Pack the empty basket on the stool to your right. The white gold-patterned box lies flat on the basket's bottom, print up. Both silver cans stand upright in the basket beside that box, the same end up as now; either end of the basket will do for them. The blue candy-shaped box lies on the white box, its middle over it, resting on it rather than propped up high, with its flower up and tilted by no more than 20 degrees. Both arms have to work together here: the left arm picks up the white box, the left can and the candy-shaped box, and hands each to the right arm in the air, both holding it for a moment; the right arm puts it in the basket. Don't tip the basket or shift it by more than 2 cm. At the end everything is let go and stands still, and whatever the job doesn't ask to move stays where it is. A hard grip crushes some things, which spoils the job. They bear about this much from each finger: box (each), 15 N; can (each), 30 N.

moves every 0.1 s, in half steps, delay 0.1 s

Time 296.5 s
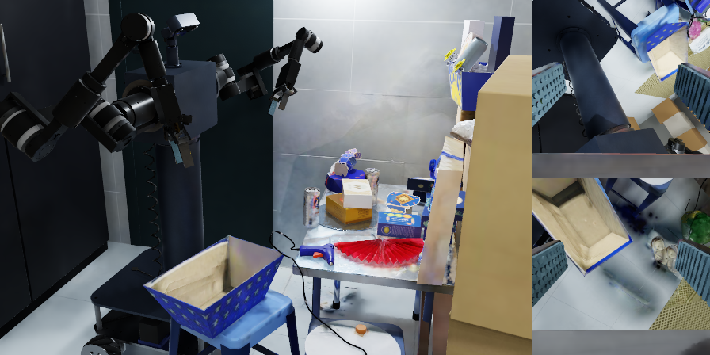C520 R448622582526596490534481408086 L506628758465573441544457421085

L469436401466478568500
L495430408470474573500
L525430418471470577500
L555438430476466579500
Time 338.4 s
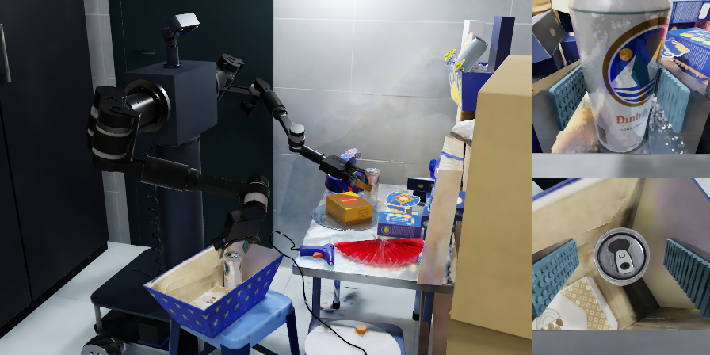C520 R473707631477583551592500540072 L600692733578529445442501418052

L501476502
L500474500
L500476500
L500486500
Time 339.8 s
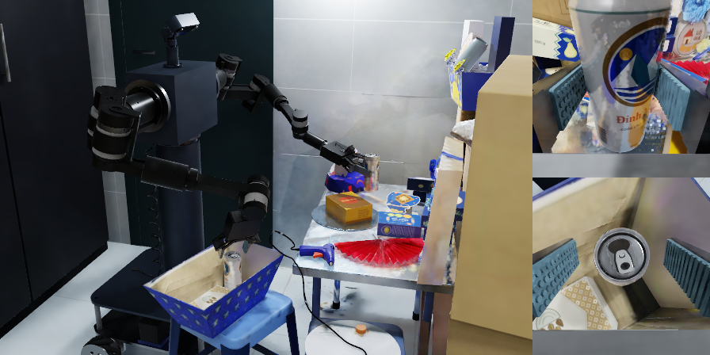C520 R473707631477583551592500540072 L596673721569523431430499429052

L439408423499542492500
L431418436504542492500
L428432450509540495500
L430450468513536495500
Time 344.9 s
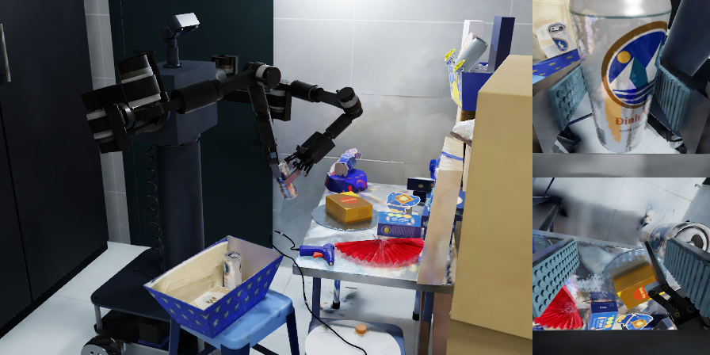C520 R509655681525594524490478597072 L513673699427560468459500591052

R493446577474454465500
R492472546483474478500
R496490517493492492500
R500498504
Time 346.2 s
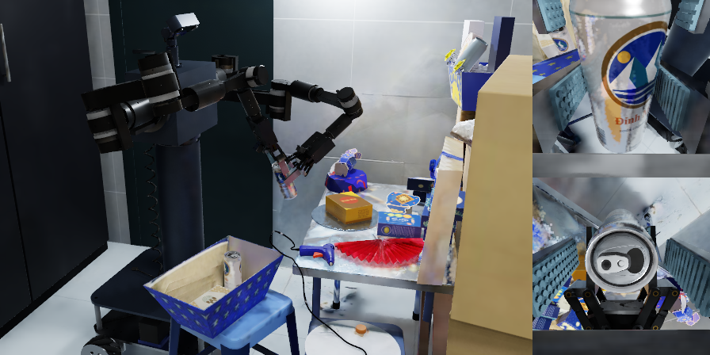C520 R513664699538591519459499591072 L513673699427560468459500591052

hold
hold
hold
R500500500501500502485
R500500500501500502485
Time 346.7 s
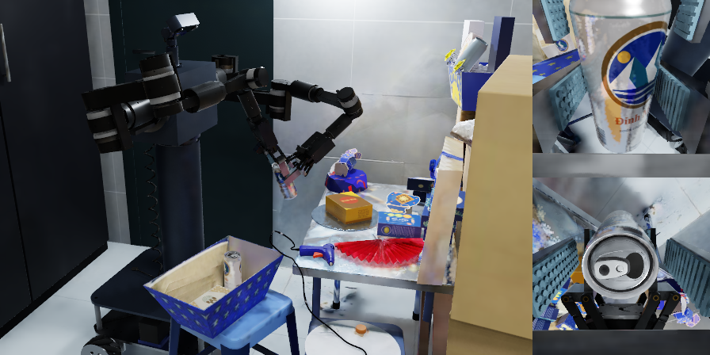C520 R513665699538591519459498591070 L513673699427560468459500591052

R500500500500500500490
R500500500500500500505
hold
hold
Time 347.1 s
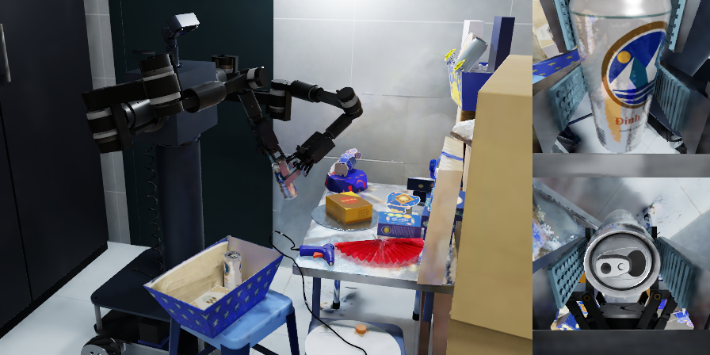C520 R513665699538591519459498591055 L513673699427560468459499591052

hold
hold
R500500500500500500496
hold
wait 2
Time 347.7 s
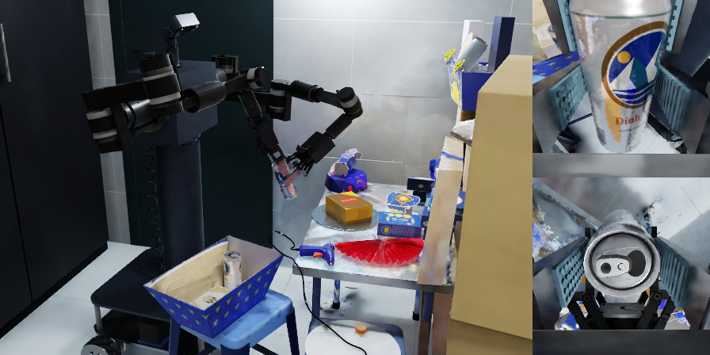C520 R513665699538591519459498591052 L513673699427561468459499591052

hold
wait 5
L500500500500500500533
L500500500500500500533
L500502500500500500525
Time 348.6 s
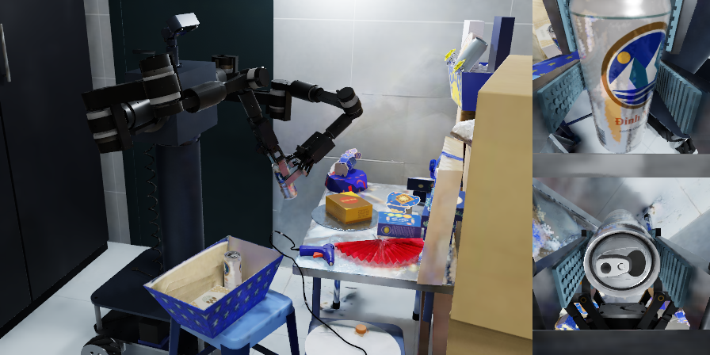C520 R513665699538591519459498591052 L512673699427560468459500591068

L500502500500500500507
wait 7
L501500502
L502500506504498500500
L505504509509494501500
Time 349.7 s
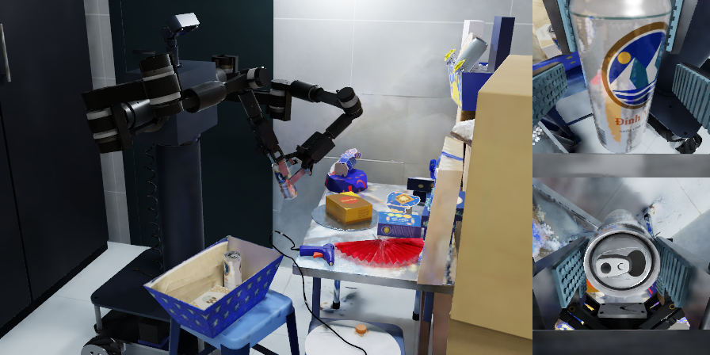C520 R513665699538591519459498591052 L512673699427560468459499591084

L511506511513492500500
L515506516516490498500
L516508520519488499500
L519510523523484498500
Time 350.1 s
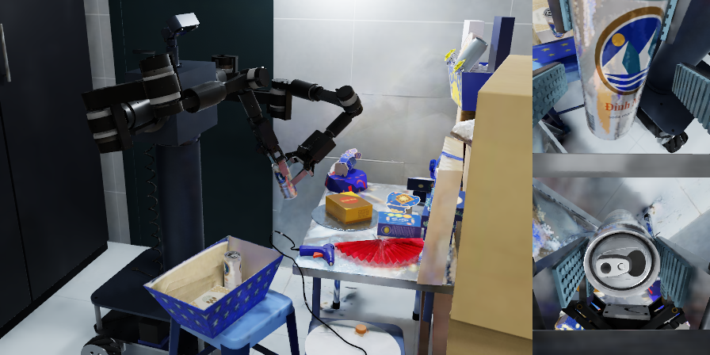C520 R513665699538591519459498591052 L514674702429564470453490588084

L523510526525482497500
L526510529527480498500
L526512531529476498500
L530512534530474495500
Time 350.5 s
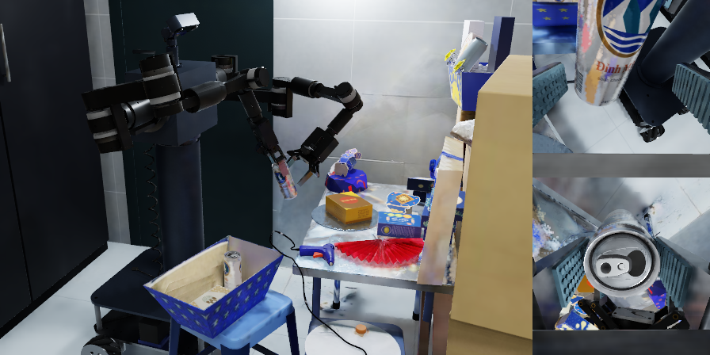C520 R513665699538591519459498591052 L519676708434571473440474576084

L532510535530472495500
L534510539532470494500
L536508540532468494500
L539508541531466492500
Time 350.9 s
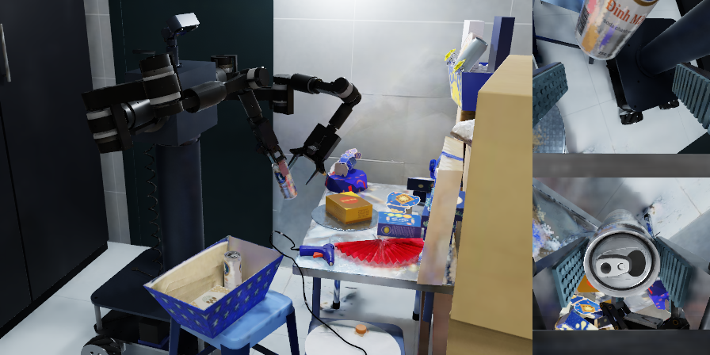C520 R513665699538591519459498591052 L526678715443579478425460552084

L539508541531464492500
L541506542529462491500
L541504542528460489500
L544502543528458489500
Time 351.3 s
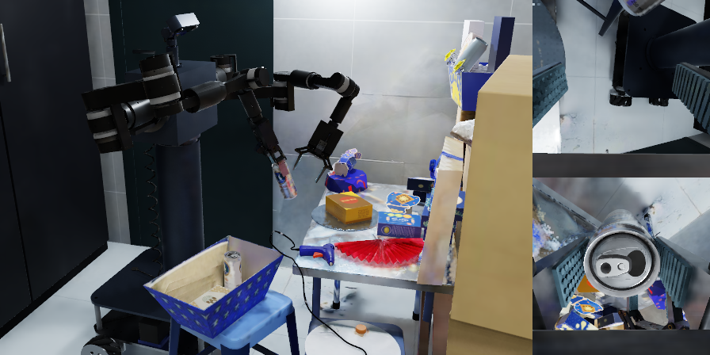C520 R513665699538591519459498591052 L534680724453587482412456518084

L544500543526458488500
L541498542524458489500
L541496540521458488500
L541494540520458486500
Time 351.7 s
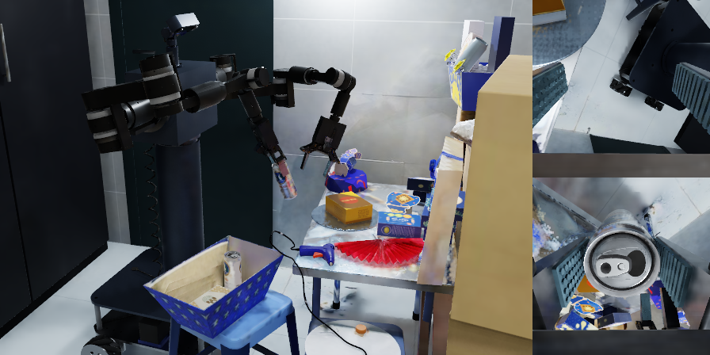C520 R513665699538591519459498591052 L542680733466593487409464480084

L541494540518458487500
L539492536515458488500
L539490535512458487500
L536490533512460487500
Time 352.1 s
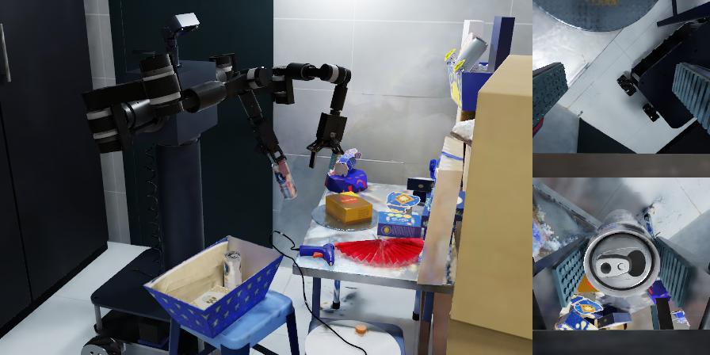C520 R513665699538591519459498591052 L551678740479597490418477447084

L533490530510464488500
L530488529508466488500
L527488526507468489500
L526490524505470490500
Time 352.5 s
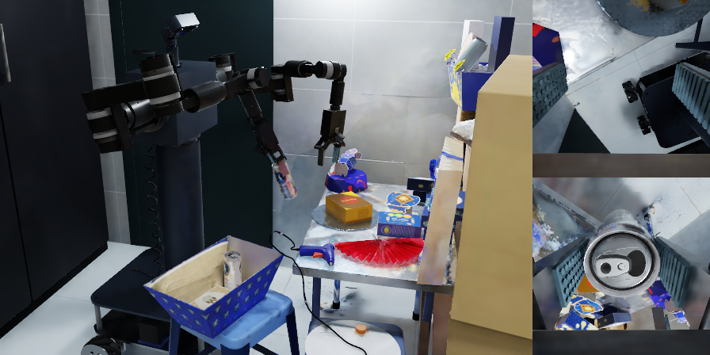C520 R513665699538591519459498591052 L557676746490599493435489425084

L523490521503474490500
L520490518504478492500
L516492515502482493500
L512494510500486494500
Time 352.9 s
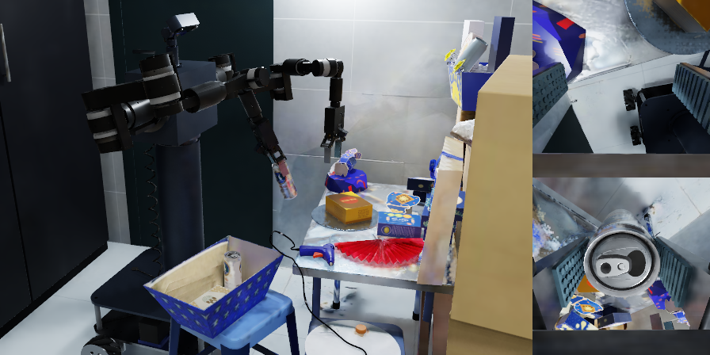C520 R513665699538591519459498591052 L562674750498600495450495414084

L510494509500488496500
L504496505501494497500
hold
hold
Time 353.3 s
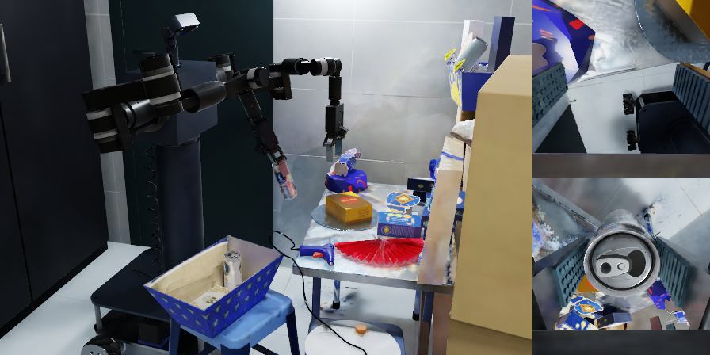C520 R513665699538591519459498591052 L563673751501600495455496411084

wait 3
R502500478499506503500
R502500416497524510500
R495500344496548518500
R476496295497562525500
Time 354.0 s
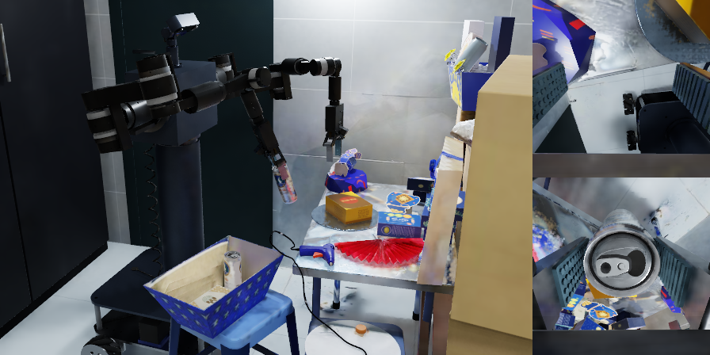C520 R513665686535593513472497596052 L563673752501600495455496411084

R450492275497570531500
R427490284497572533500
R416488316498564529500
R421488363500552522500
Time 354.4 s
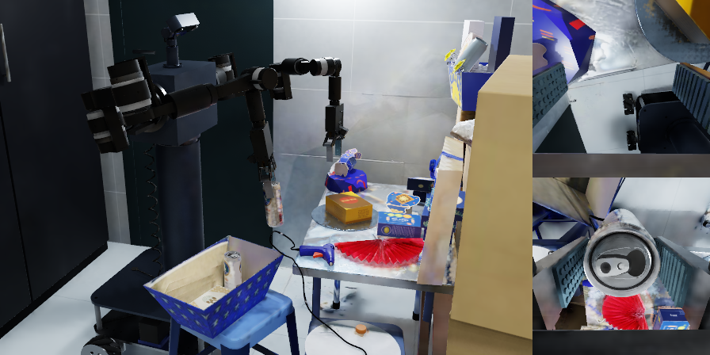C520 R502664641515599497523499597052 L563673752501600495455496411084

R446490420501532515500
R478496470500512506500
R496500495
hold
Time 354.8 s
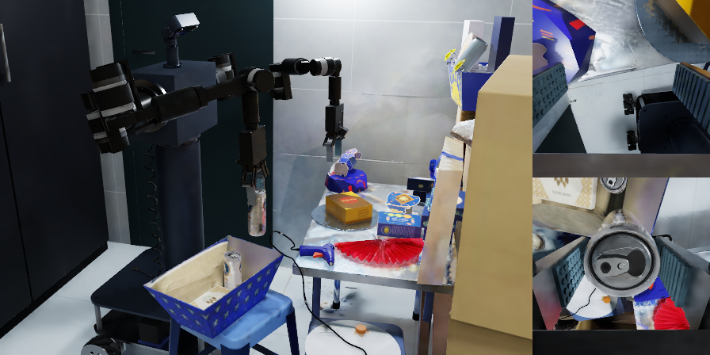C520 R492662627506600495541502591052 L563673752501600495455496411084

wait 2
R494528485
R481580462
R476588458
R485546478
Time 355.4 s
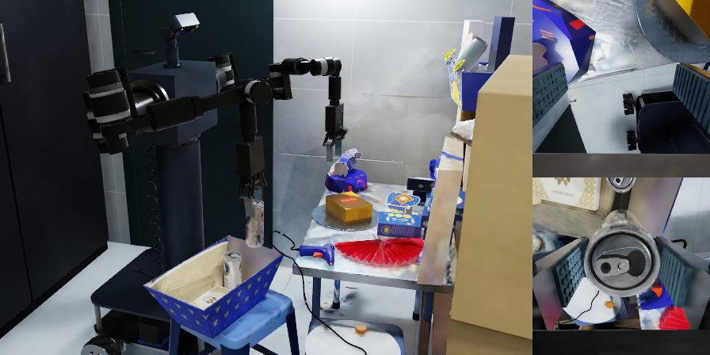C520 R490672622506600495541502591052 L563673752501600495455496411084

R496512495
hold
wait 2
R502520499
R501572497
